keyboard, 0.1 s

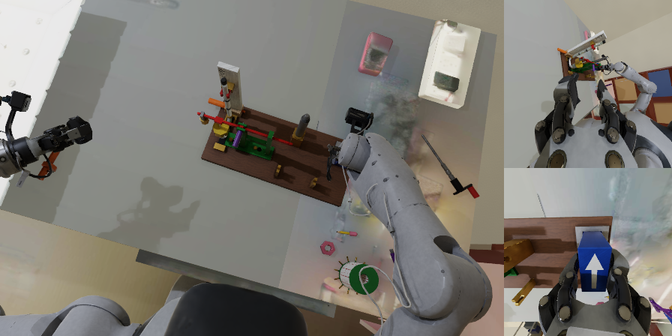R 273 967 248, 9 96 26, 95 0 -33, 43. L -376 730 250, 84 25 47, 43 -85 -31, 32. Camera 1031, 0 98 21, 100 0 0

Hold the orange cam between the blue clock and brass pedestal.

R> d1 r15 s4 L> a7 f7 w1 k1 q4 z15
